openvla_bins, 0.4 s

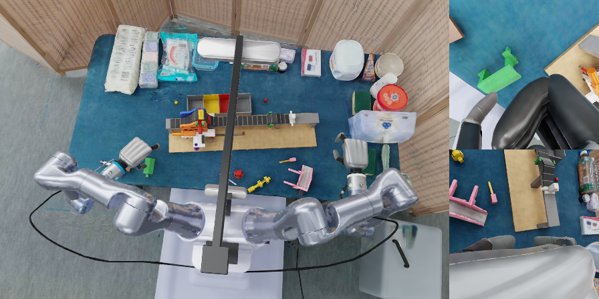R 409 -11 1175, -43 -19 88, 10 -98 -16, 27, tips -11 99 118, -23 129 134, -28 81 85, -45 82 78, -63 85 73. L -291 29 1253, 34 25 91, 60 -80 -1, 73, tips -1 78 136, 12 145 149, 16 84 79, 34 89 74, 51 87 66. Camera 1304, 0 -29 -96

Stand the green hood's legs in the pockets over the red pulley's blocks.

128 128 128 128 128 128 81 128 128 128 128 128 128 128 128 128 128 128 128 128 128 128 109 134 131 88 148 90 197 128 128 128 128 128 128 128 128 128 128 128 128 128 128 128
